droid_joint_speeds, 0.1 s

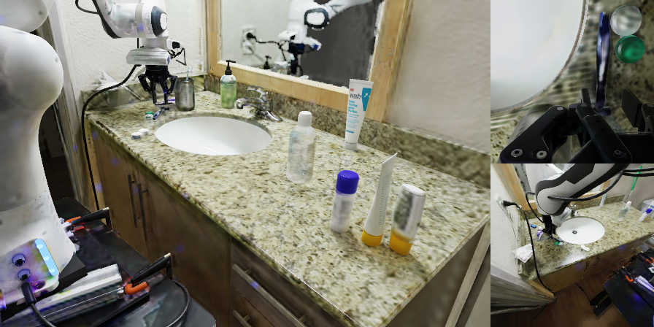R joints 29 46 11 -78 -10 124 5, 593 446 48, 4 4 -100, -59 81 0, 38. Camera -92 -580 377, 67 60 -43, 67 -74 2

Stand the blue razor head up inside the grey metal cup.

[0.01, 0.03, 0.00, -0.03, -0.05, 0.09, 0.00, 0.56]
